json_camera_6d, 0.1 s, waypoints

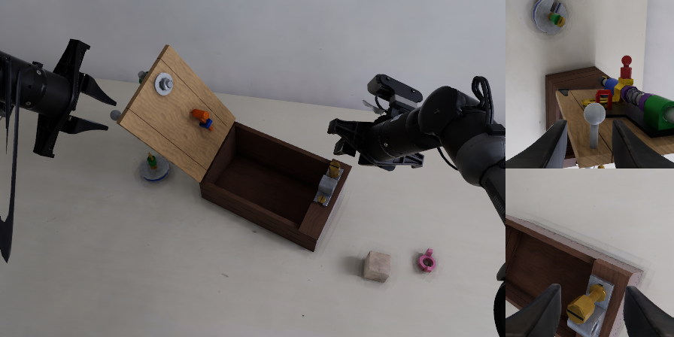R 171 -28 669, -31 15 94, 91 33 25, 43. L -233 -86 598, 45 16 88, 31 -95 1, 33. Camera 697, 0 -60 -80
{"right": {"position": [0.171, -0.028, 0.669], "rotation": [0.276, -0.930, 0.242, 0.909, 0.335, 0.250], "gripper": 0.043}, "left": {"position": [-0.233, -0.086, 0.598], "rotation": [-0.840, -0.268, 0.472, 0.310, -0.951, 0.013], "gripper": 0.033}}

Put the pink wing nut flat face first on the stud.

{"right": {"position": [0.276, 0.074, 0.679], "rotation": [0.281, -0.846, 0.454, 0.955, 0.291, -0.049], "gripper": 0.042}, "left": {"position": [-0.233, -0.086, 0.597], "rotation": [-0.839, -0.267, 0.475, 0.309, -0.951, 0.013], "gripper": 0.034}}
